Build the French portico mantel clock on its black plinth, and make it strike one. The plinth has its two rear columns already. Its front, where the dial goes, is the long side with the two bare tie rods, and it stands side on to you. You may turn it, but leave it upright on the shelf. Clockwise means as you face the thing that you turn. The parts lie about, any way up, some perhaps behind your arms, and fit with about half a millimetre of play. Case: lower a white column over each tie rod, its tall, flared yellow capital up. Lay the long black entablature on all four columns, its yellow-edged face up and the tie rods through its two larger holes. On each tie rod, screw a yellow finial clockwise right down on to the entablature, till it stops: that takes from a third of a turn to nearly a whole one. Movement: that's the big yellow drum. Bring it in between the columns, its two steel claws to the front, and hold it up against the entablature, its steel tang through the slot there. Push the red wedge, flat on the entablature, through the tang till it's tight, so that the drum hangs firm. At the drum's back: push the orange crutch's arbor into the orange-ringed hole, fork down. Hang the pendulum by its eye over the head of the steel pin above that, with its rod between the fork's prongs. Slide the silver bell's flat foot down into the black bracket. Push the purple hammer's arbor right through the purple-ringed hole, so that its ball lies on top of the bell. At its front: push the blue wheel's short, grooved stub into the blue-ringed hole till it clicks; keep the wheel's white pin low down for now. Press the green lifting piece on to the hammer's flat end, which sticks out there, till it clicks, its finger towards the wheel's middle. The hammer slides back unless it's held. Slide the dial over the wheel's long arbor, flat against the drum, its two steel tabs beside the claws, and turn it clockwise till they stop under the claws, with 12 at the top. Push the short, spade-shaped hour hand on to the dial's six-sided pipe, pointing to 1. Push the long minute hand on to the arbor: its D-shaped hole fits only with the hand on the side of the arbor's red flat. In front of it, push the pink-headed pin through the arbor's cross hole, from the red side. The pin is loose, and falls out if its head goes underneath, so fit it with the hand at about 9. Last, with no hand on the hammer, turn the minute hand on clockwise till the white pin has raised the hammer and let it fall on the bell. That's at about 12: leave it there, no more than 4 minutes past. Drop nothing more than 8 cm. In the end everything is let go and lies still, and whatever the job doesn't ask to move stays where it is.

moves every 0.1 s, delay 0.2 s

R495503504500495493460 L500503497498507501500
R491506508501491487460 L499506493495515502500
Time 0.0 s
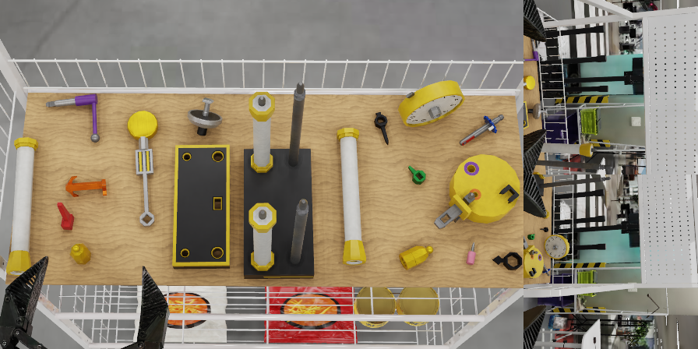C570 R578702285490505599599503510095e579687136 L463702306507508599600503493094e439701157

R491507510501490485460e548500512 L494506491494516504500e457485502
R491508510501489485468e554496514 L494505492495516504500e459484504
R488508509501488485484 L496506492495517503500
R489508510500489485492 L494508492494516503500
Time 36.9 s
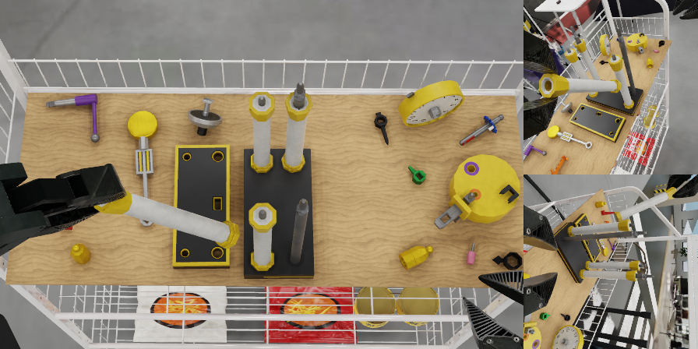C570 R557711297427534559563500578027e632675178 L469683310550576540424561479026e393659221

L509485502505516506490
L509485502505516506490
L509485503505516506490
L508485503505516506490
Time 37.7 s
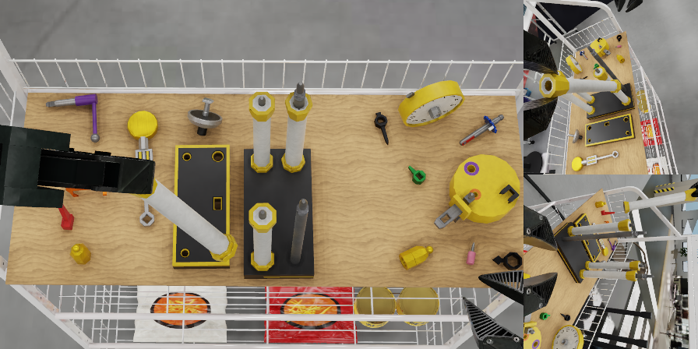C570 R557711297427534559563500578027e632675178 L477671311551582526415544529026e407649243

L517486503505516505490
L519486501506514505490
L510491501503509503490
L509489501503513503490e497428491
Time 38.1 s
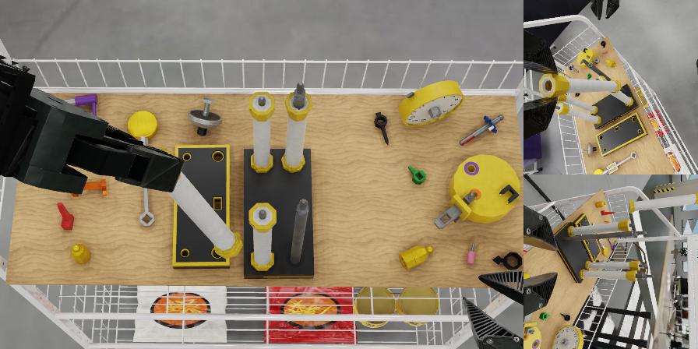C570 R557711297427534559563500578027e632675178 L484666312549584521421534551026e416638251

L510487503504517505490e507427492
L517482502506522507490e517431494
L520477502507525508490e525439497
L522474501508528509490e529446498
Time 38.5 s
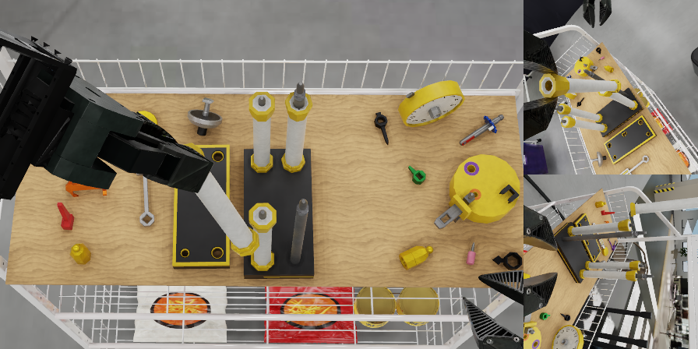C570 R557711297427534559563500578027e632675178 L489664312549585517427529562026e417623251

L524471500509529509490e529450496
L527470499509531509490e529452494
L528471497509531509490e529456492
L526475495509530509490e528462492
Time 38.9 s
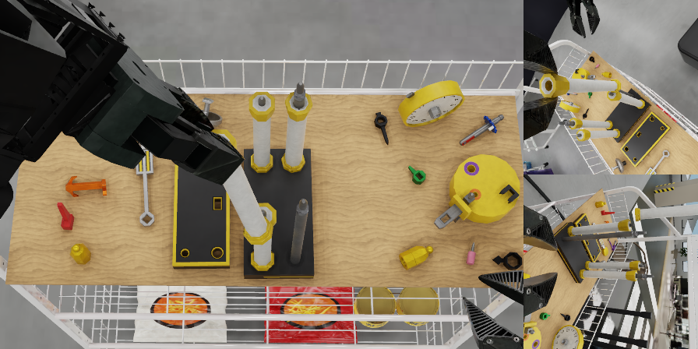C570 R557711297427534559563500578027e632675178 L496659313548587512442521579026e424609251

L523480495508527508490e525471493
L519487498506520506490
L515491501504515504490
L513492500503512503490
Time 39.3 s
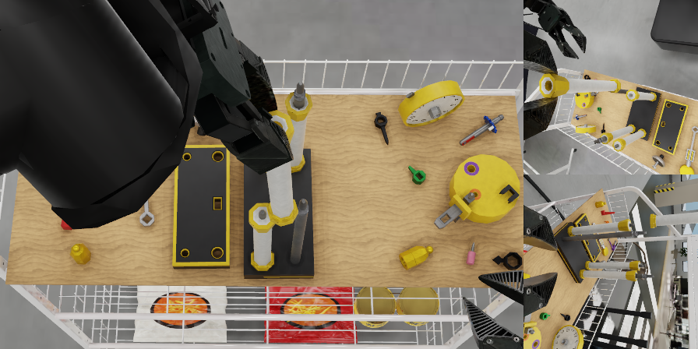C570 R557711297427534559563500578027e632675178 L507649312542590505475506597026e434596249

L510494501503510502490
L506497501502506501490
L503502500501503501490
L503506500
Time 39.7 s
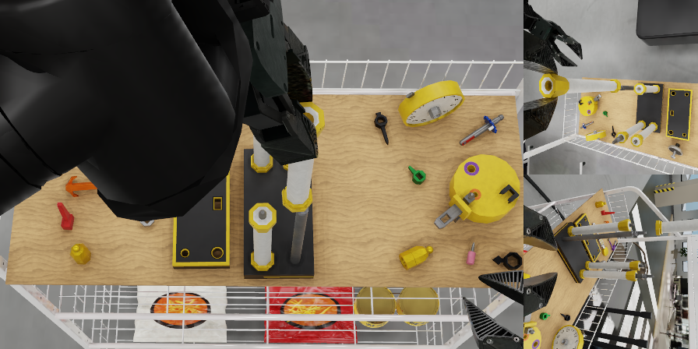C570 R557711297427534559563500578027e632675178 L512646313539592502492501600026e440594249

L503508499500502500490
L503509499500503500490
L503508499
L502506499500502500490
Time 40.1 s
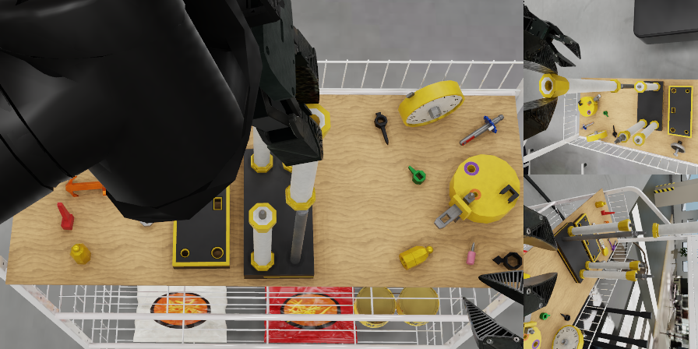C570 R557711297427534559563500578027e632675178 L514648313538592502495500600026e440594249

L501504499
hold
hold
hold
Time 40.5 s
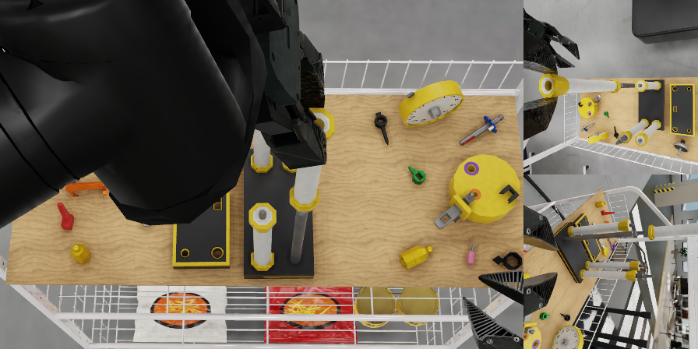C570 R557711297427534559563500578027e632675178 L514650313538592502497499600026e440595250

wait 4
L500501500500500500508
L499503500
L499505500
L500507501
L501507500
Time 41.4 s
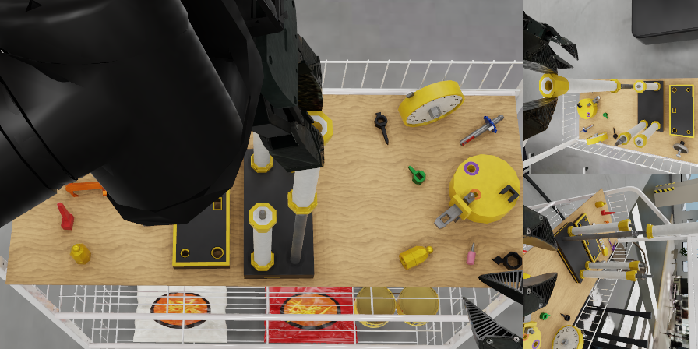C570 R557711297427534559563500578027e632675178 L514651313538592501497500600026e440596250

L501507500
L500507500
L500505499
L501504499
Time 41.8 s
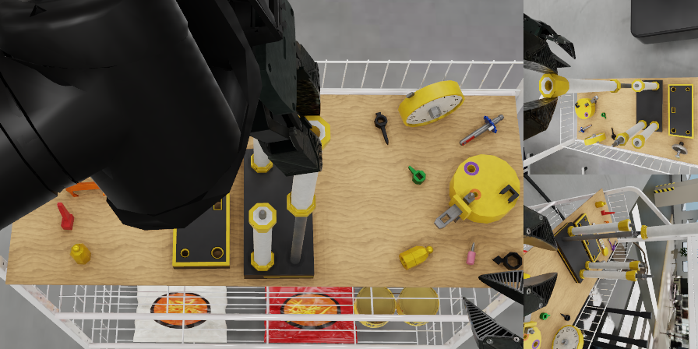C570 R557711297427534559563500578027e632675178 L514654313538592501497500600026e439597251

L501505500
L501507500
L501507500
L501508500
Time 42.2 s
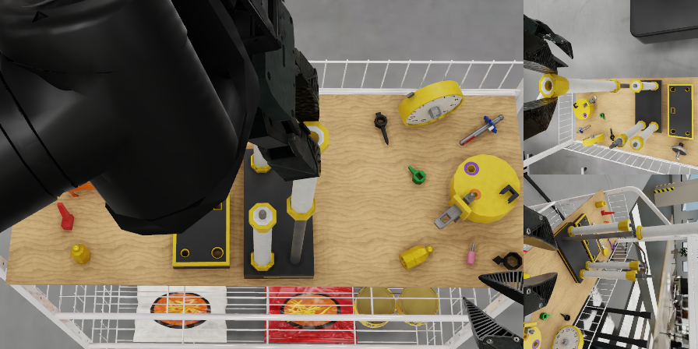C570 R557711297427534559563500578027e632675178 L514656313538592501497500600026e438598251

L500508499
L500500500500500500500
L500500500500500500500
L500501500500500500508
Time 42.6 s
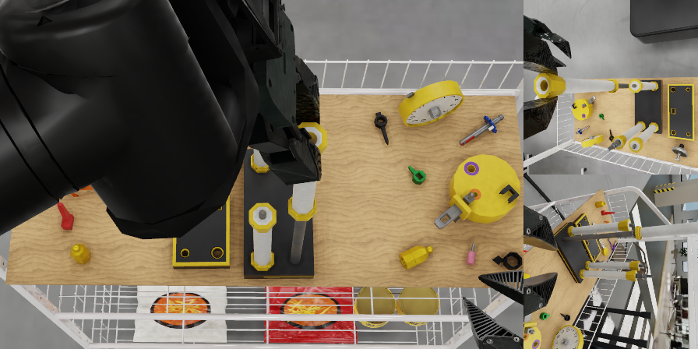C570 R557711297427534559563500578027e632675178 L514658313538592501497500600024e438599252

hold
hold
hold
L500499500
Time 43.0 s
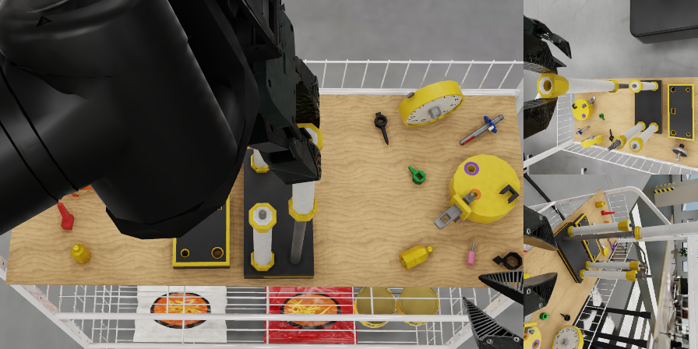C570 R557711297427534559563500578027e632675178 L514658313538592501497500600024e438599252

L501497501
L501498501
L501500500
L501502500
L500503500
L500505500
L500506500
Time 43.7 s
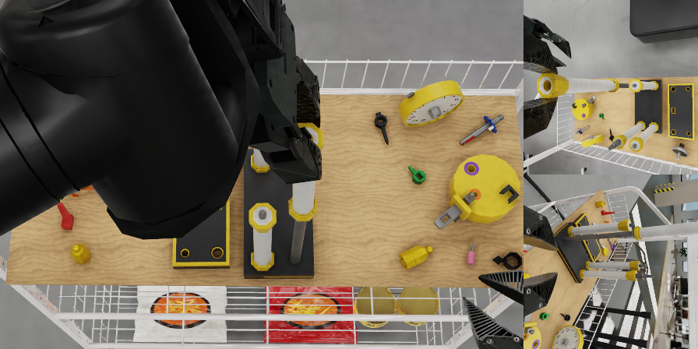C570 R557711297427534559563500578027e632675178 L514659313538592501497499600024e438599252

L501507500
L501508499
L500508499
L500505499499500499508
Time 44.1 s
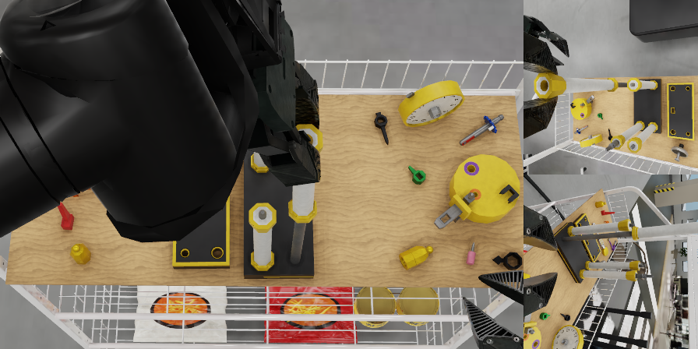C570 R557711297427534559563500578027e632675178 L514661314538592502497499600023e437600252

L500500500500500500500
L500500500
hold
hold
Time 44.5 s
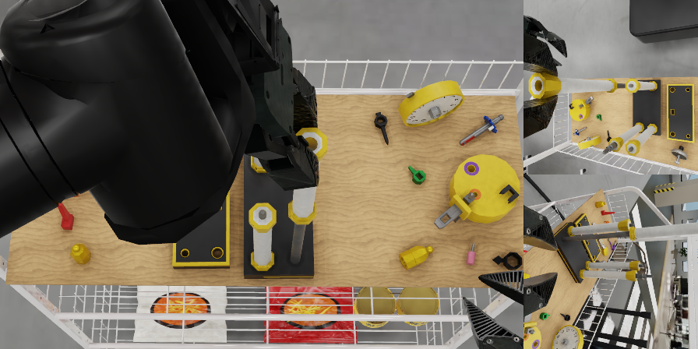C570 R557711297427534559563500578027e632675178 L514663313539592501497500600022e437601252

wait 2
L501498500499500499506
L502497500
L502498500
L502500500
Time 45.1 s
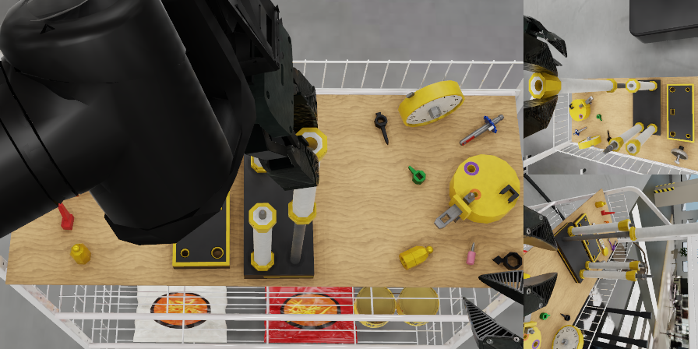C570 R557711297427534559563500578027e632675178 L514663313539592501497500600022e437601252

L501502500
L501503500
L501505500
L501507500
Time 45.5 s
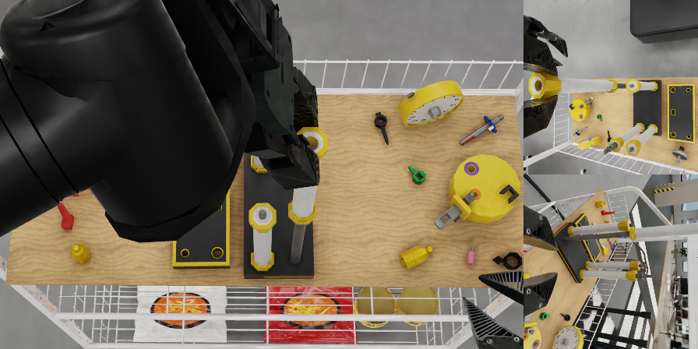C570 R557711297427534559563500578027e632675178 L514663313539592501497500600022e437601253

L500508499
L500508499
L500509499
L500506499
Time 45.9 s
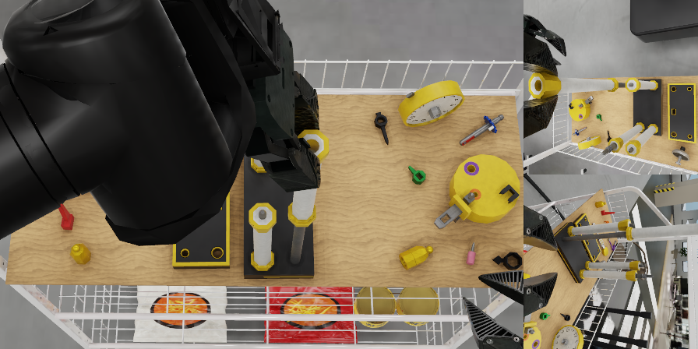C570 R557711297427534559563500578027e632675178 L514665314539592501497500600022e436603253

L500506499
L500508499
L499509500
L500500500
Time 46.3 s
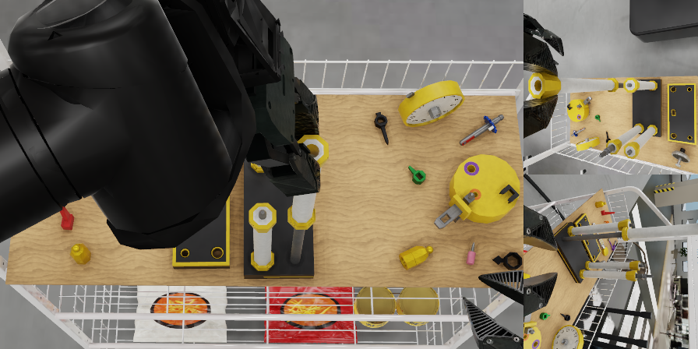C570 R557711297427534559563500578027e632675178 L515667314539592501497500600022e436604253

L500500500500500500500
L501498500
hold
hold
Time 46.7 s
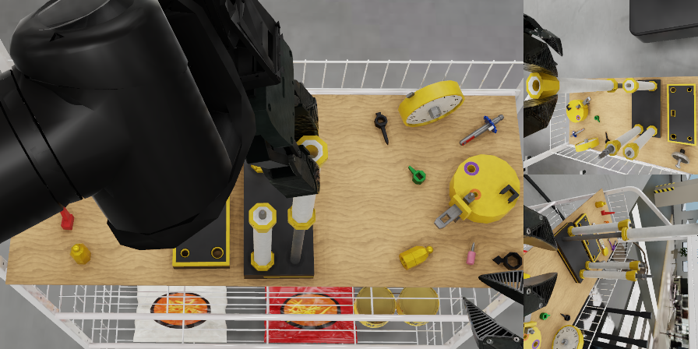C570 R557711297427534559563500578027e632675178 L514668313539592501497500600022e436604254

hold
L500500500
L500501500
L500504500
L500507500
L500509500
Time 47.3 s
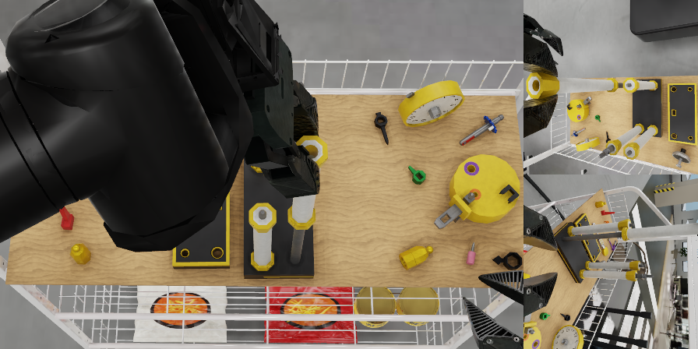C570 R557711297427534559563500578027e632675178 L514668314540592501498500600022e435604253

L499510500
L500500500
L500500500500500500506
hold
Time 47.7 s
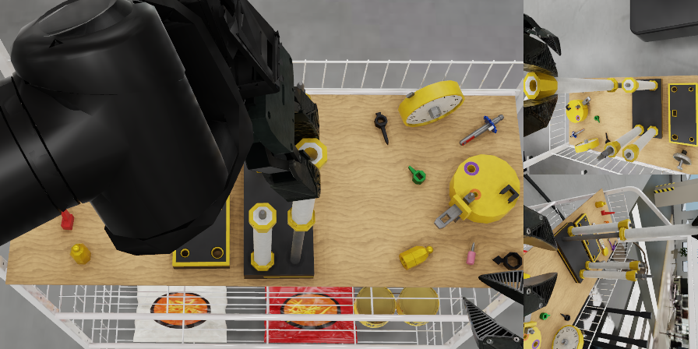C570 R557711297427534559563500578027e632675178 L515671313540592501498500600021e435605254

L500503500
hold
hold
L498499500
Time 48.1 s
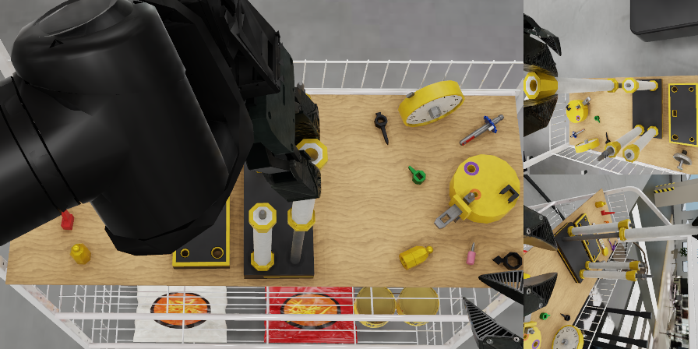C570 R557711297427534559563500578027e632675178 L515671313540592501498500600020e435605254

L497498500500499501500
L498499501
L499500501
L499502501
L499504501
L499506501
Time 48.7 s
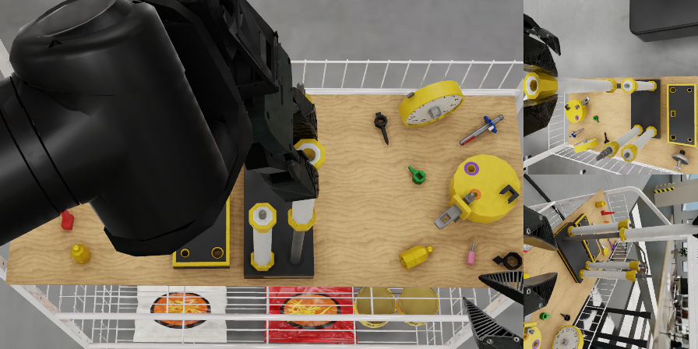C570 R557711297427534559563500578027e632675178 L514670313540592501497500600020e435605254

L499508501
L499509501
L499509501
L499509501
L499506501
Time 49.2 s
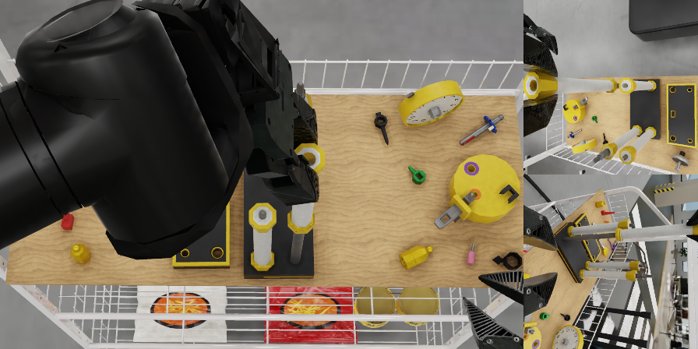C570 R557711297427534559563500578027e632675178 L515673313539592501497500600020e435606254

L498506501
L498507501
L499509501
L499509501
